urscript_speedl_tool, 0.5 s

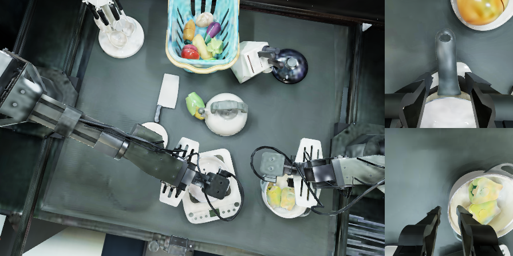R 258 657 -7, -5 100 -1, -19 -2 -98, 22. L -38 660 4, 1 100 0, 33 0 94, 44. Camera 719, 0 99 17, 100 0 0

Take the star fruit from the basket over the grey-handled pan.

speedl(in_tool([-0.011, -0.001, -0.139, -0.05, 0.07, 0.26]), a=5) # right
rq_move(149) # right
speedl(in_tool([0.009, 0.145, -0.125, -0.01, -0.20, 0.46]), a=5) # left
rq_move(112) # left
